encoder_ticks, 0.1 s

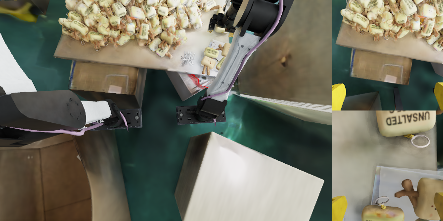R joints -21 135 92 -41 0 -6, 424 -344 85, 11 -4 -99, -27 -96 1, 94. L joints 14 78 98 -83 5 11, 279 233 439, 45 2 -89, 2 -100 -1, 94. Camera -65 -4 736, 15 -4 -99, -7 -100 3
1807,3580,3099,1583,2047,1985,94,2204,2940,3165,1100,2107,2178,94

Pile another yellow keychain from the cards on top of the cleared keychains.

1815,3514,3040,1545,2047,2014,94,2204,2940,3165,1100,2107,2178,94
